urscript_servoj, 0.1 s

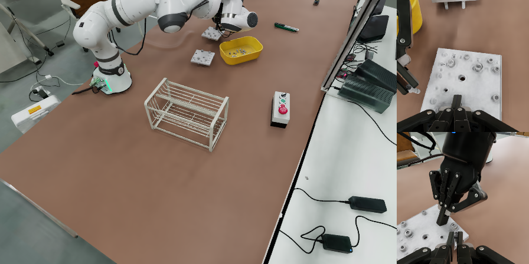R joints 20 66 43 -78 22 127 -110, 308 156 75, -64 53 -56, 64 77 -1, 9. L joints -51 6 -8 -153 -122 165 144, 241 173 50, 7 -53 -85, -99 -14 0, 0. Camera 861 -1133 869, -30 51 -81, 87 50 -1
servoj([0.3532, 1.1447, 0.7513, -1.3570, 0.3820, 2.2191, -1.9142]) # right
rq_move(230) # right
servoj([-0.8905, 0.1078, -0.1342, -2.6627, -2.1287, 2.8786, 2.5214]) # left
rq_move(255) # left

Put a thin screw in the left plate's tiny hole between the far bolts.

servoj([0.3583, 1.0926, 0.7259, -1.3772, 0.4011, 2.2279, -1.7323]) # right
rq_move(255) # right
